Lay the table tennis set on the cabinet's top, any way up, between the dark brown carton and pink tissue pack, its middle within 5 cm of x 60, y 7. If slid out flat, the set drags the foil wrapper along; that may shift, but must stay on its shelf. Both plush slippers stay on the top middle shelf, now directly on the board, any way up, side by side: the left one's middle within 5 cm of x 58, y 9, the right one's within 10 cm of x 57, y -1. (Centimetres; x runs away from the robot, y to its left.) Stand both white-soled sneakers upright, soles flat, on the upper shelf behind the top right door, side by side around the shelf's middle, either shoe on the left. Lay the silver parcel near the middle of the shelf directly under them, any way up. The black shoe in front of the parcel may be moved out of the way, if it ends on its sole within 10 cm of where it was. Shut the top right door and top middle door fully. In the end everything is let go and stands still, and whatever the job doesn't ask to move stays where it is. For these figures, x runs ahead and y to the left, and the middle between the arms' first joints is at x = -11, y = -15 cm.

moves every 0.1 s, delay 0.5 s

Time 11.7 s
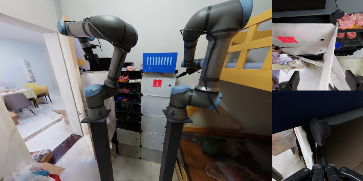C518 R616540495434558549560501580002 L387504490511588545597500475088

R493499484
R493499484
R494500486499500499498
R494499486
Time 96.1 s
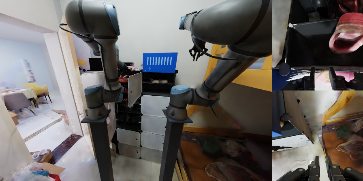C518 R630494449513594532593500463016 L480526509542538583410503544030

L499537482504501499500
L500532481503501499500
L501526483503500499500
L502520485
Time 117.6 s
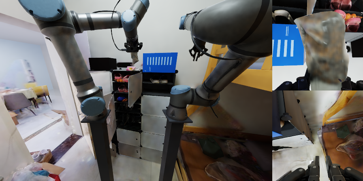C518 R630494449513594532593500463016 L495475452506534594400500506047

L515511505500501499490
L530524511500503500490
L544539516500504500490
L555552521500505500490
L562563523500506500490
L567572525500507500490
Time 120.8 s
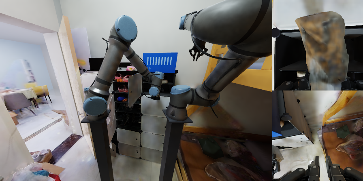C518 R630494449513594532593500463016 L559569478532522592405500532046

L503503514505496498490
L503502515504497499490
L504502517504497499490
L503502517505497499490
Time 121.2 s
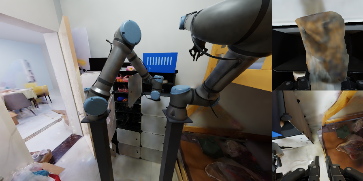C518 R630494449513594532593500463016 L560571484528512595404499528046

L503502516504496499490
L503502515504496499490
L503502516503497499490
L503502516502498499490
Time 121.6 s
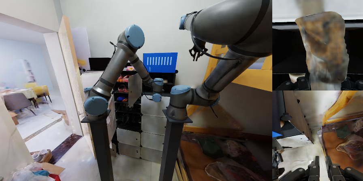C518 R630494449513594532593500463016 L562572489523505597403499523046

L503501517501498500490
L504500516501497500490
L504501516
L504501516501497500490
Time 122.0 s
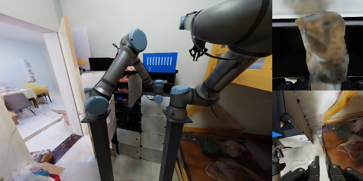C518 R630494449513594532593500463016 L563572494519500598402500519046

L503501517
L503501514
L502501513500499500490
L504501513
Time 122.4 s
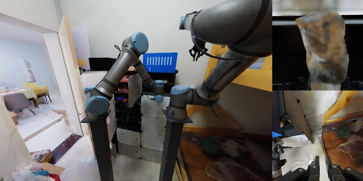C518 R630494449513594532593500463016 L564572500516498599401500516045

L504501516500498500490
L504501517
L503501517
L503501517500499500490
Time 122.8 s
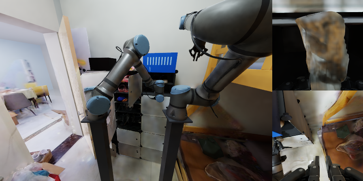C518 R630494449513594532593500463016 L565572506514497599401500514045

L503501516
L503501513500498500490
L502501513
L503501515
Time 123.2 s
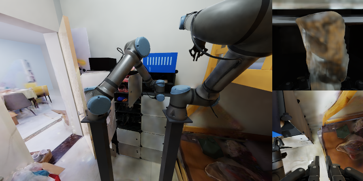C518 R630494449513594532593500463016 L566573511512497599401500512045

L503501517
L504501517500499500490
L504501516
L504501516
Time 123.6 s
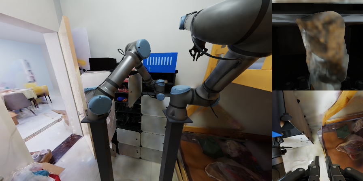C518 R630494449513594532593500463016 L567573517511497599401500511045

L503501516500499500490
L503500514
L503501512
L502501511
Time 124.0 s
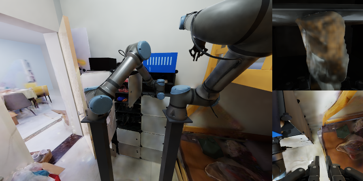C518 R630494449513594532593500463016 L569573522510497599400500510045

L502502511500499500490
L502501510
L502501509
L502501508
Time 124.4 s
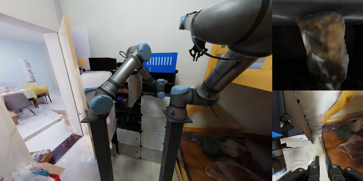C518 R630494449513594532593500463016 L570573528509497600400500509045

L502501508
L501501507
L501501506
L501501505
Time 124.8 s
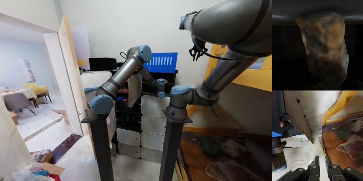C518 R630494449513594532593500463016 L571573531508496600400500508045

L501501505
L501501504500499500490
L501501504
L501501503
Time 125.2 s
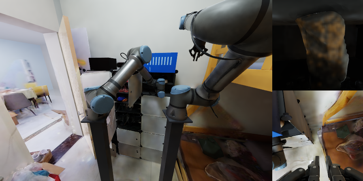C518 R630494449513594532593500463016 L571573534508496600400500508045

L501501503
L500501503
L500501503
L501501503
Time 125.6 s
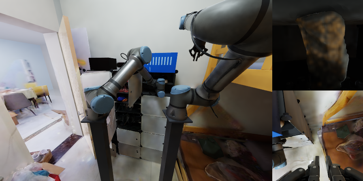C518 R630494449513594532593500463016 L571573536507496600400500507045

L501501503
L501501503
L500501503
L501501503
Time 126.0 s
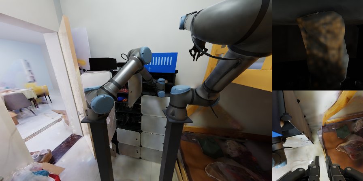C518 R630494449513594532593500463016 L572573537507496600400500507045

L501501503
L501501503
L500501502
hold
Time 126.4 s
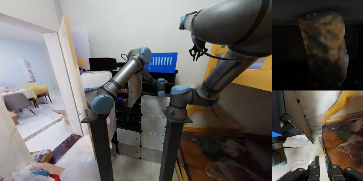C518 R630494449513594532593500463016 L572573538507496600400500507045

hold
hold
hold
L500501500500499500531
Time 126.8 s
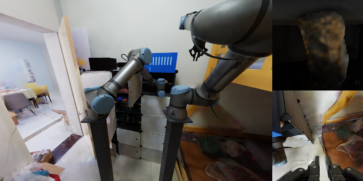C518 R630494449513594532593500463016 L572573539507496600400500507045

L500501500500499500531
L500501500500500500531
L500500500500500500523
L500499500500500500509
L500497501
hold
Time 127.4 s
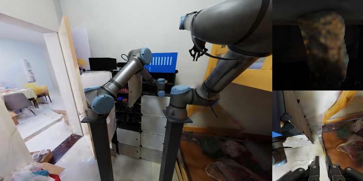C518 R630494449513594532593500463016 L572573539506496600400500506048

hold
hold
hold
hold
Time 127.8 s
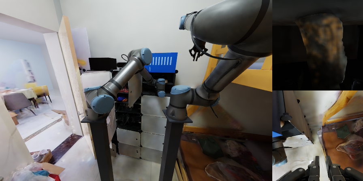C518 R630494449513594532593500463016 L572574539506496600400500506075

hold
L499499494
L499500488
L498500483
L498501483
L498500483
L499500483
L499500483
L498500484
L497500484
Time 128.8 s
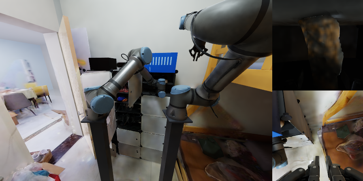C518 R630494449513594532593500463016 L572574535506496600400500506075

L497500484
L497500483500501500500
L497500483
L497500483
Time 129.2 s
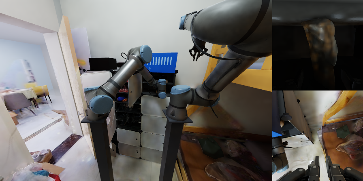C518 R630494449513594532593500463016 L572573530506496600400500506075

L498500483499501500500
L497500483
L497500484
L496501484500502500500
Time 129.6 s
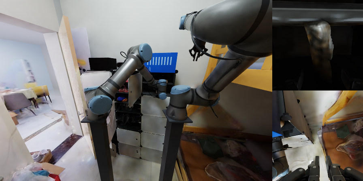C518 R630494449513594532593500463016 L571573524506496600400500506075

L496500485
L495500484500503500500
L496499484499503500500
L495500484499503500500
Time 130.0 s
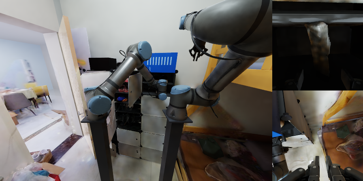C518 R630494449513594532593500463016 L570573517508497600400500508075

L496500484499503500500
L495501484
L495500484500503500500
L495499484
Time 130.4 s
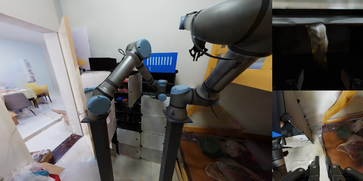C518 R630494449513594532593500463016 L569573512510497599401500510075

L495499484499503500500
L495499484499503500500
L494500484499503500500
L495500484499503501500
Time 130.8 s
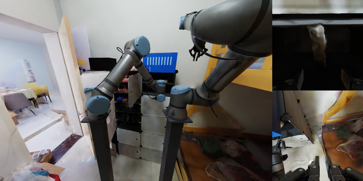C518 R630494449513594532593500463016 L567573506514498599401500514075

L496499484
L495499484499503500500
L495500485
L491483477494504501500
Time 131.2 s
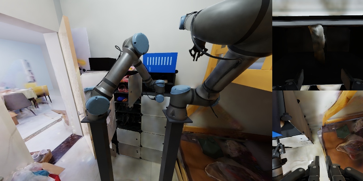C518 R630494449513594532593500463016 L565573500517499599401500517075

L487466469489504503500
L483450462484505504500
L483449463484504504500
L490467477490503502500
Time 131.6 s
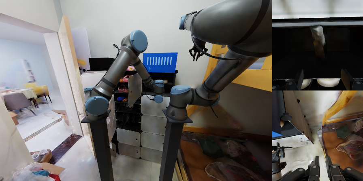C518 R630494449513594532593500463016 L564572495520500598402500520075

L496485490496501501500
hold
L499502501
L499502501
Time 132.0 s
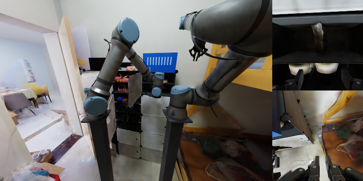C518 R630494449513594532593500463016 L559561484525514596403499525075

L500502500
hold
hold
hold
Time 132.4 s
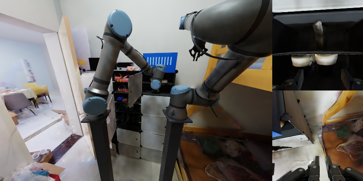C518 R630494449513594532593500463016 L557554479526521594404500527075

hold
L492479494494500496484
L483458487488500493484
L475443484483499489470
L474446487483498488485
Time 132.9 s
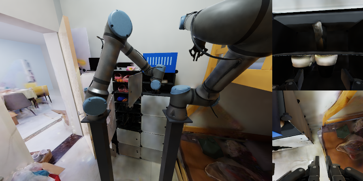C518 R630494449513594532593500463016 L557554479526521594404499527075

L471452492483497487474
L468455494483496486487
L466458496483496486476
L467458496483496486487
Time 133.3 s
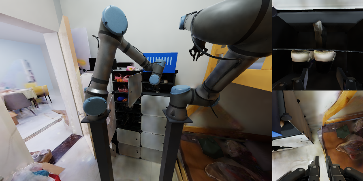C518 R630494449513594532593500463016 L554546477527528592404507526059

L467459497483496486475
L467459497482495486487
L466462499483494486481
L467465501483493487492
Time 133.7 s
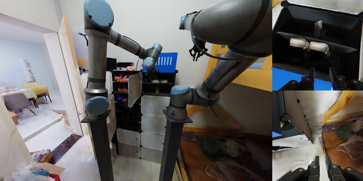C518 R630494449513594532593500463016 L543529473530543585406527519032

L466470504484492487492
L467473507484491487500
L466476508484490487500
L467477509484489488500
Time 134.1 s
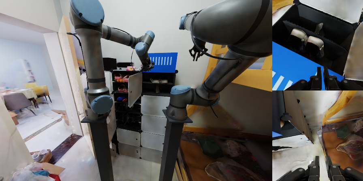C518 R630494449513594532593500463016 L531515472534555576411546506007

L466477509484489488500
L467477510485489488500
L466477510485489487500
L467477510484489488500
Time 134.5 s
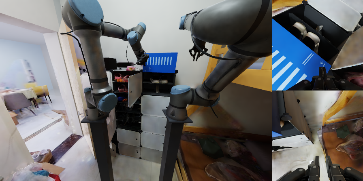C518 R630494449513594532593500463016 L519505474536565567420559486000

L479485506490493492500
L491493502496497497500
hold
hold
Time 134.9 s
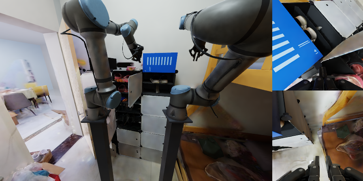C518 R630494449513594532593500463016 L507497477538572559433565464000

hold
hold
L500509502499501500500
L497531507499504501500
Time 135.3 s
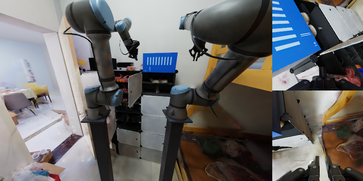C518 R630494449513594532593500463016 L500492479540574554442566452000

L494561512498508502500
L489582512498510502500
L488587506498511501500
L488577500499510500500
L492552497500507500500
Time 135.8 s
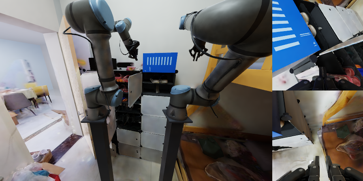C518 R630494449513594532593500463016 L500494479540575553442565452000

L496525498500503500500
L499506500
hold
hold
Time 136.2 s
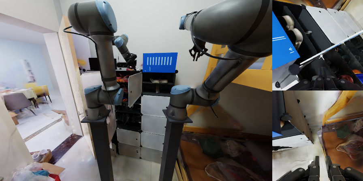C518 R630494449513594532593500463016 L497521482545577546435563458000

hold
L505500499498498499500
L511500496497496497500
L516500494496494496500
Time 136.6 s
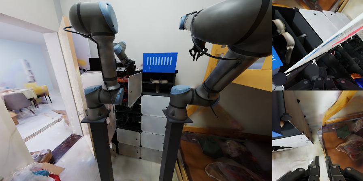C518 R630494449513594532593500463016 L495531481547577544433563461000

L516500494497494496500
L516500495497494496500
L513500496497495496500
L513500496497495496500
L514500496497494495500
L517501496496493495500
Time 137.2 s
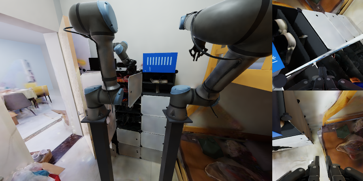C518 R630494449513594532593500463016 L499531480547577544438564455000

L517501496496492494500
L513501497497494496500
L513501498497492494500
L514502499496491493500
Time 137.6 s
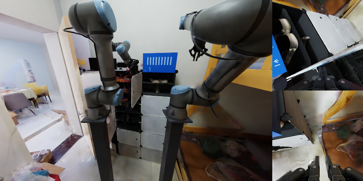C518 R630494449513594532593500463016 L504531478548576544444565449000

L516502499496489491500
L516502499496489491500
L516503500496488490500
L514503500496489491500
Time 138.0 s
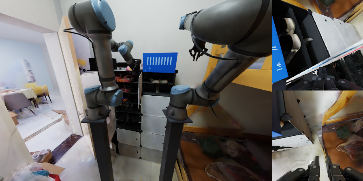C518 R630494449513594532593500463016 L509531477549575545453566441000

L514504501496489491500
L514503501496488491500
L514503501496489491500
L513503501496489491500
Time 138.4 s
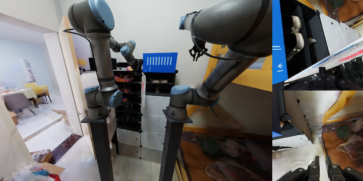C518 R630494449513594532593500463016 L515531477550572548469567433000

L514504502496489491500
L513504502497489491500
L513504502497489491500
L513504503497488490500
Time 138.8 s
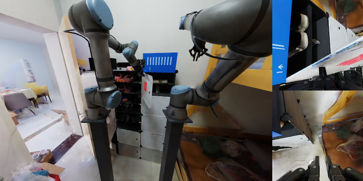C518 R630494449513594532593500463016 L520532477551568552487567427000

L513504503496489491500
L513504504497489490500
L513504504497489490500
L513504504497490490500
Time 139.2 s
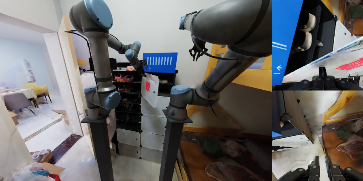C518 R630494449513594532593500463016 L525533478551564557504564423000

L512505504497490491500
L513504506497489490500
L512504505497490490500
L512503506497490490500
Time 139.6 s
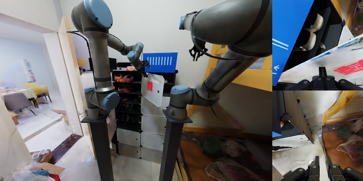C518 R630494449513594532593500463016 L529535479551561561522559423000

L513504506498489489500
L512505505498489490500
L512504506498490490500
L512504507497490490500
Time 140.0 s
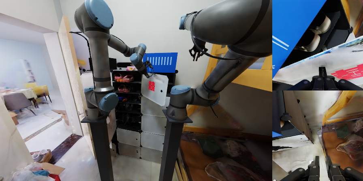C518 R630494449513594532593500463016 L534536481549557566540553425000

L512504508498490490500
L511505508498490489500
L511505509499490489500
L512505509498490489500
